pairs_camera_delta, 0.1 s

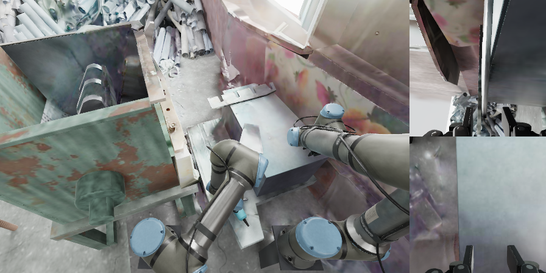R 546 77 1001, 10 58 81, -29 -76 58, 40. L 215 92 1107, 23 -81 54, 13 58 80, 35. Camera 920, -3 -62 -79

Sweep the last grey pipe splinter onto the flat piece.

done
